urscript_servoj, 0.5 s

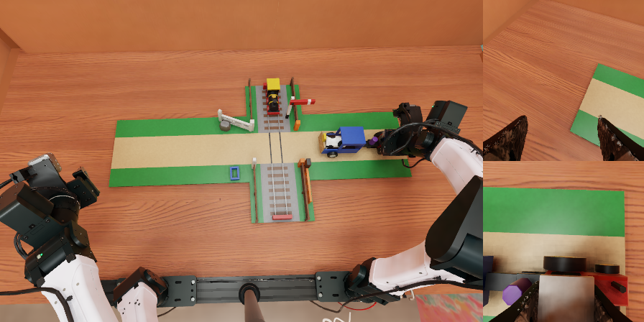R joints -25 102 61 -22 -12 -24, 381 -395 58, 48 0 -88, 1 -100 0, 37. L joints 40 51 36 -21 13 8, 251 417 186, 74 35 -58, 43 -90 1, 63. Camera 61 35 795, 34 -1 -94, -3 -100 0
servoj([-0.4403, 1.7884, 1.0594, -0.3905, -0.2172, -0.4154]) # right
rq_move(158) # right
servoj([0.7057, 0.8882, 0.6244, -0.3684, 0.2188, 0.1480]) # left
rq_move(88) # left

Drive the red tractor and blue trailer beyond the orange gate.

servoj([-0.4485, 1.8101, 1.0742, -0.3885, -0.2289, -0.4176]) # right
rq_move(186) # right
rq_move(86) # left
